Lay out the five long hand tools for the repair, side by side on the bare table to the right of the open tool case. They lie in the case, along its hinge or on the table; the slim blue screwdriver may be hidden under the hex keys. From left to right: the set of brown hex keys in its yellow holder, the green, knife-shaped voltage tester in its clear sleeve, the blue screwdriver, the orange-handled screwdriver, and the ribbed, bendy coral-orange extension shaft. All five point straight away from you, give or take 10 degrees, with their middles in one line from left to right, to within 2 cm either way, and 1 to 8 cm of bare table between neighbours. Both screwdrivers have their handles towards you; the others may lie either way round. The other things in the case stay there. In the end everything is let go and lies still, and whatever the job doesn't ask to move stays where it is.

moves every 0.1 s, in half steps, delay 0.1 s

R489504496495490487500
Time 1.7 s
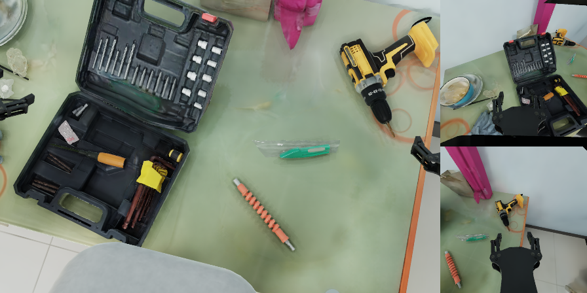C574 R596715315502560580600498499073e562703195 L409715342553555564578498437072e386694222

R478510493492480473500
R458516487486464458500
R449524483480454449500
R442524480477446446493
R442524480477444446493
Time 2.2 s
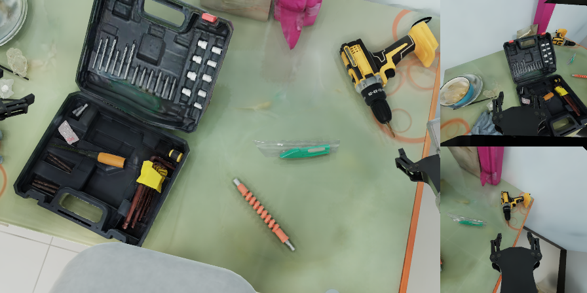C574 R585720312502571571584461537069e576694190 L409715342553555564578498437072e386694222

R442524480479442445492
R442526480480440447500
R443524482479440452495
R445520484479438453500
R447518485482436455495
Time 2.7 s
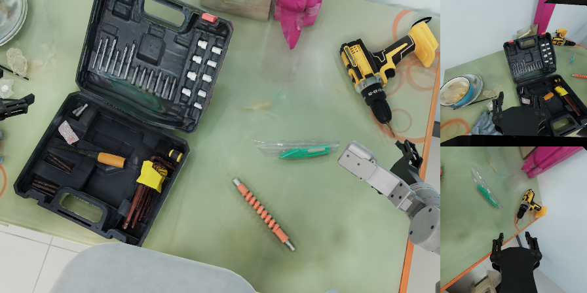C574 R572726307502581559536445575061e592682192 L409715342553555564578498437072e386694222

R447518485482436457500
R445518484480434459495
R445516486481434461500
R448516487482432465495e516482562
R444518488482430467500e511484565
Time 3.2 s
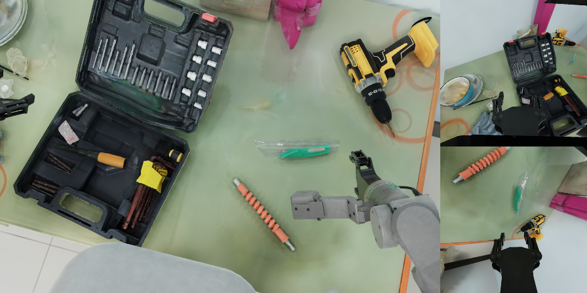C574 R558731302500590544468458585055e599675205 L409715342553555564578498437072e386694222

R452518488482430467495
R446516490481430471500
R446516490482430475495
R446518490483428477500e501474578
R448518487483426479495
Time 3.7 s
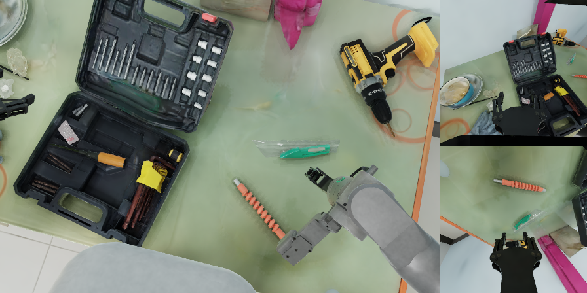C574 R545737297500596528415486550048e599673222 L409715342553555564578498437072e386694222

R449516491483426479500
R446518488484426483495e485474579
R451518491484424485500
R450518489483424488495
R446520488481426490500
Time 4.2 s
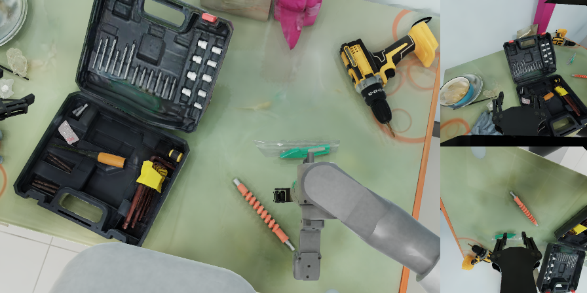C574 R532742293500599513401502484041e595668240 L409715342553555564578498437072e386694222

R447528485482428494495e465478572
R450534487483428498500e464480566
R474540494489450496500
R483544496493474497500
R490530492496490499500
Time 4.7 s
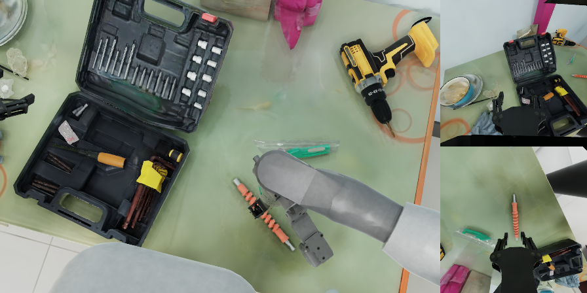C574 R522751291500600501422501438037e588668251 L409715342553555564578498437072e386694222

R493510495e498494509
Re502486508
R503500503
hold
hold
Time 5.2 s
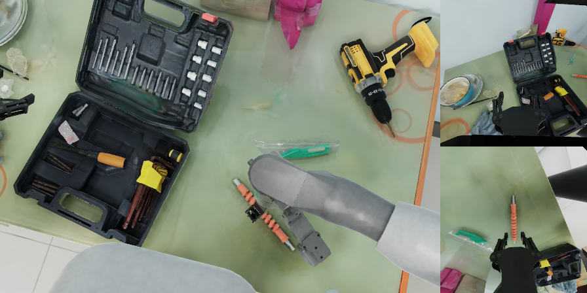C574 R522752291500600500422501437037e586669252 L409715342553555564578498437072e386694222

hold
R498512500
R498524500
R497534497
R497536497e495490513
R497542495e494482520
R507542503
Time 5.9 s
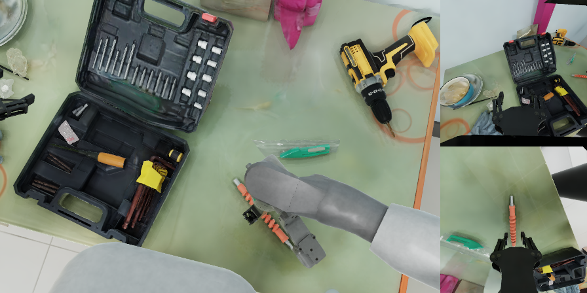C574 R521760290500600500422500437037e585669253 L409715342553555564578498437072e386694222

R504532499
R501522496e495484515
R499510496498502500463e497470523
R505500503500500498463
R503496503502500500476
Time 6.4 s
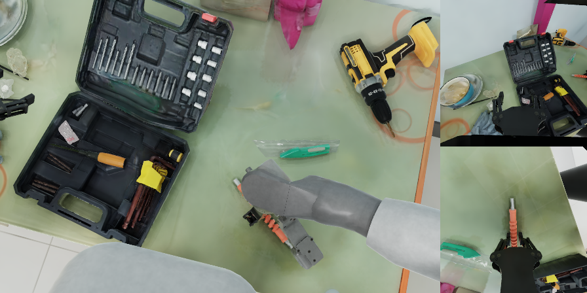C574 R521765290500600500422500438015e584666257 L409715342553555564578498437072e386694222

R500498500500500500485e500472516
R502478500500500500485e503456522
R503456505502498500485
R501452504
R502458502
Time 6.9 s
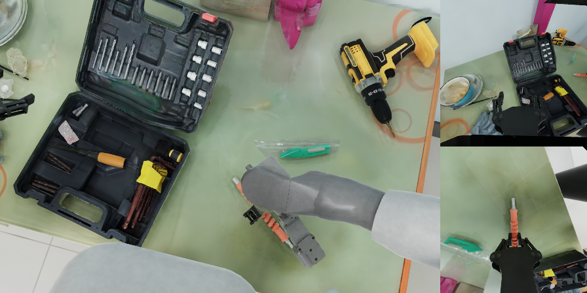C574 R521759290500600500422500437015e584660259 L409715342553555564578498437072e386694222

R500476502e501466512
R500492502e499474513
hold
hold
hold
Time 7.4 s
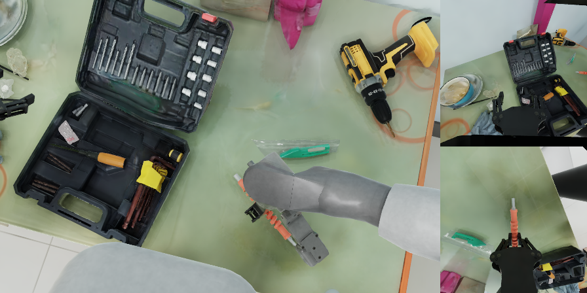C574 R522756291500600501422500437015e585655260 L409715342553555564578498437072e386694222

hold
hold
hold
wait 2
R516500498500520500490
R534500494500538500490
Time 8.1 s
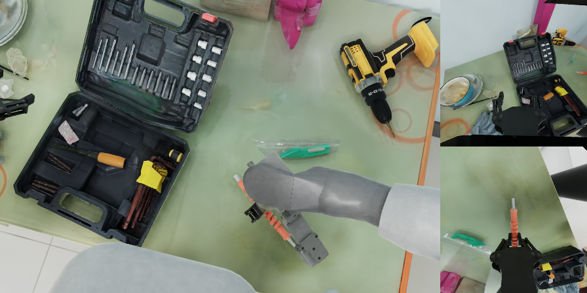C574 R522756290499600500419499441015e587655259 L409715342553555564578498437072e386694222

R562500494500562498490
R572500492500576498490
R580500492500582498490
R579500488500584500490
R576516491500578500490
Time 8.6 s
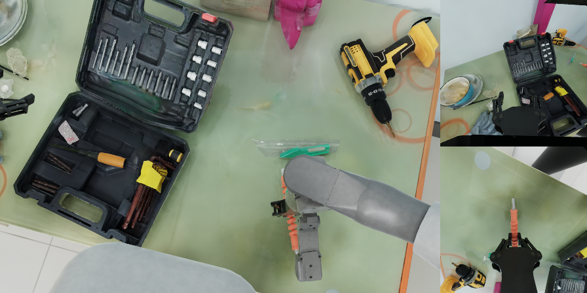C574 R538755288500600500400500504015e595655249 L409715342553555564578498437072e386694222

R570530490500572500490
R543542492500544498490
R521548493500516498490
R503532495
R503514495
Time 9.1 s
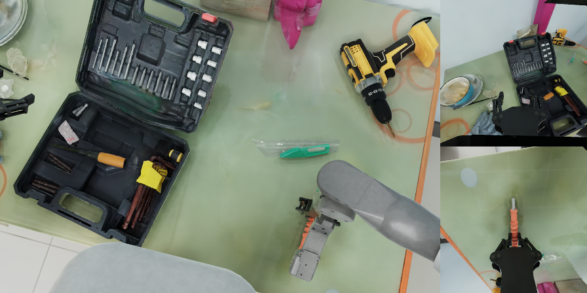C574 R547764287500600500407500536015e599657242 L409715342553555564578498437072e386694222

R502504500500500500514
R502502500500500500513
R502502500500500500511
hold
hold
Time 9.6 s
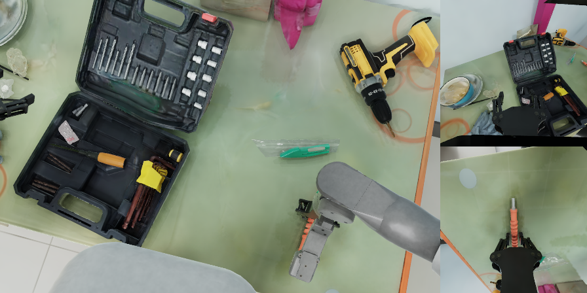C574 R547764287500600501407500536027e599657242 L409715342553555564578498437072e386694222

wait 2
R501476504500504500500
R500450508500508500500
R498448544500538500507
R496460573502564500507
R495476587502572500511
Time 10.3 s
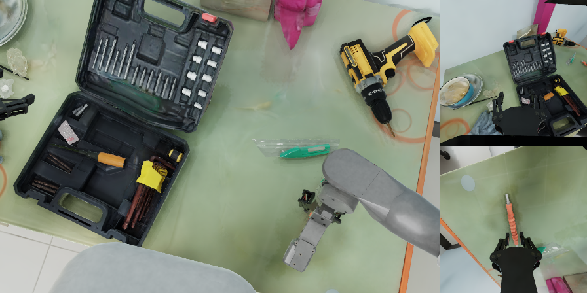C574 R547756296500600499423501564034e597656245 L409715342553555564578498437072e386694222

R493486586502574500507
R494492583502576500510e466504547
R492492580500574500507e462502550
R498490582502572498510
R494490579500570500507
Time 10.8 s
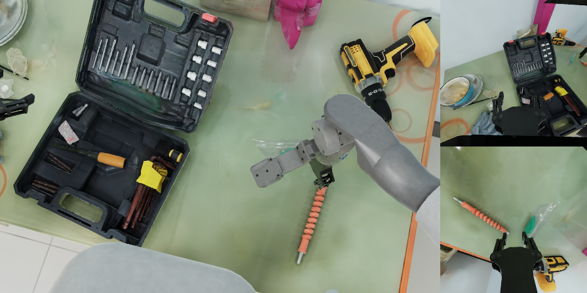C574 R546754314501600500475500597047e591658253 L409715342553555564578498437072e386694222

R493494557500552502507
R492496539500536500500
R496498517500518500500e488488517
R495498505e496484511
R503498503
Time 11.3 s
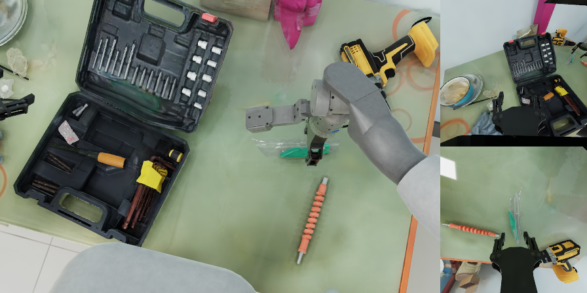C574 R545753323500600500503500600053e585659259 L409715342553555564578498437072e386694222

hold
hold
hold
hold
hold
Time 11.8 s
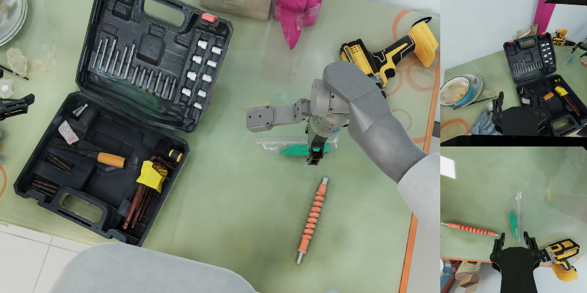C574 R545753323500600500503500600053e585659260 L409715342553555564578498437072e386694222

hold
hold
hold
R491510512500494500508
R480522527500488500508
R484530518500492500506
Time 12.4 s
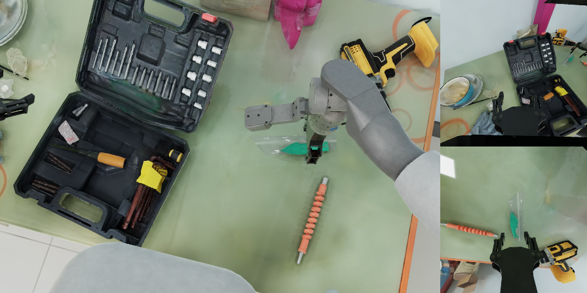C574 R543754326500600500498500600060e583659261 L409715342553555564578498437072e386694222

R497534503
R503540495e487506507
R502546498e483508508
R504534499
R502522498
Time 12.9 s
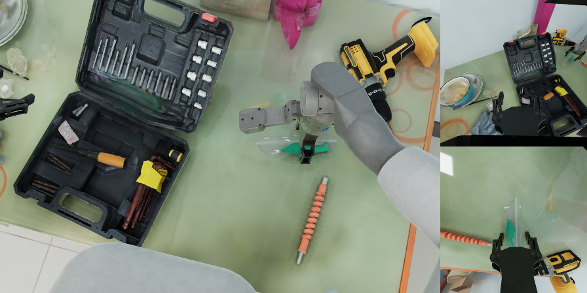C574 R543763327500600500498500600061e578661263 L409715342553555564578498437072e386694222

R499510496498500500460
R499504496498500500460
R499502496500500500460
R499500496500498500469
R500480498500498500473e509478504
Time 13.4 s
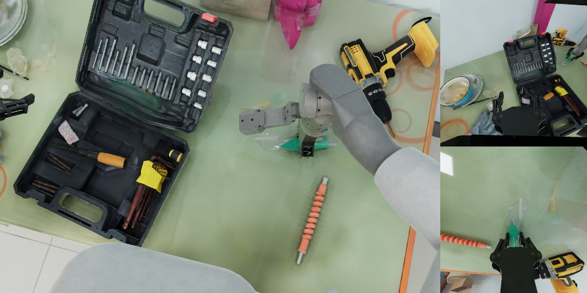C574 R542764326500600500498500600028e578661264 L409715342553555564578498437072e386694222

R504460499500500500473e515466505
R505450505502500500473
R503456503
R500476502
R500490502
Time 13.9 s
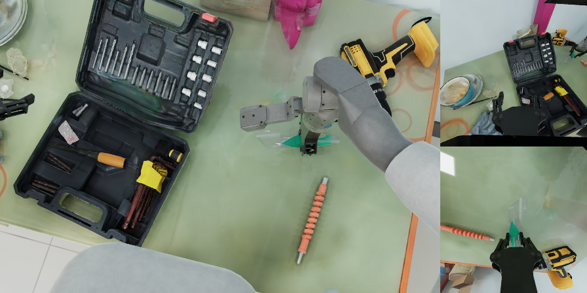C574 R543756326500600500497500600028e580656264 L409715342553555564578498437072e386694222

hold
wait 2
R487498489500484500490
R474498475500468500490
R455500455500446500490
R444500443500432500490
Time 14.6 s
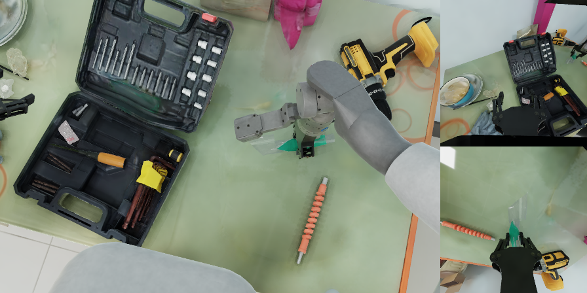C574 R538755322500600500476500597028e581655264 L409715342553555564578498437072e386694222

R436498437500426500490
R437498439500424498490
R434500437500424498490e484474518
R430500438500422500490
R442516445500432500490
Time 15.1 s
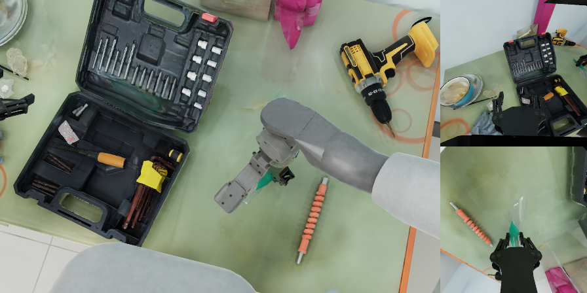C574 R522755306500600500420500560028e579651266 L409715342553555564578498437072e386694222

R450536452500442500490
R472544469498468500490
R488544482498490500490
R502528498
R499512496
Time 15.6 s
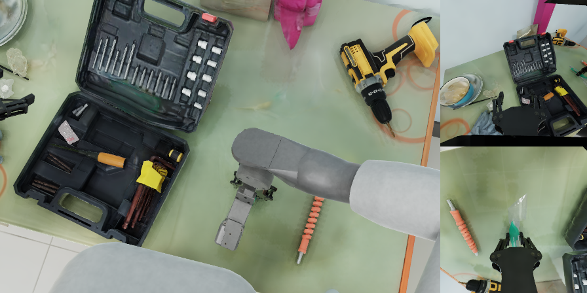C574 R516764300500600500408500538028e575652269 L409715342553555564578498437072e386694222

R498504500500500500535
R498504498500498500535
R498502498500498500530
R498502498500500500511
hold
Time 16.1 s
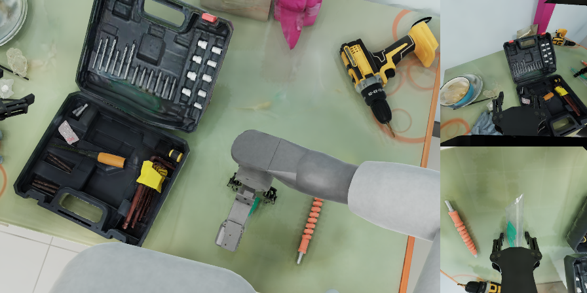C574 R515764300500600500408500538061e575653269 L409715342553555564578498437072e386693222

hold
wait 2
R500474500 L512510491499508515500
R500448500 L525520482496514530500
R525422494 L546534469492528545492
R549410483500502500500 L559544460490538556492
